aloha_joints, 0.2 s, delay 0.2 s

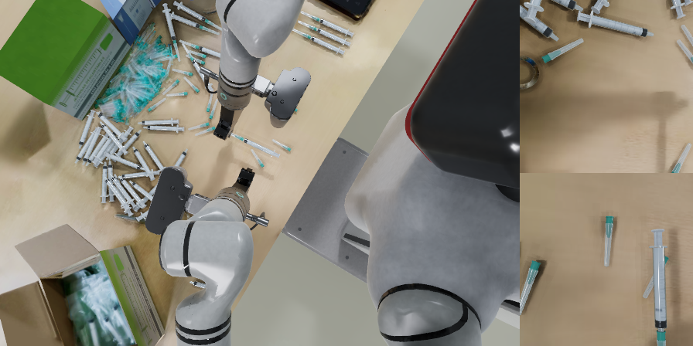R joints 77 106 -144 -64 -100 -60 61, 311 62 46, 0 29 -96, -9 95 29, 4. L joints -23 -90 116 120 122 92 -250, 221 143 77, 4 -26 -97, 17 -95 26, 18. Camera 182 154 754, 4 -8 -100, -85 -53 1
[-0.407, -1.573, 2.030, 2.097, 2.137, 1.601, -4.355, 0.28, 1.339, 1.854, -2.511, -1.113, -1.739, -1.045, 1.058, 0.06]

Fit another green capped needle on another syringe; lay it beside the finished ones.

[-0.303, -1.520, 2.075, 2.204, 2.240, 1.731, -4.561, 0.27, 1.090, 1.538, -2.578, -1.444, -1.758, -1.039, 1.012, 0.00]
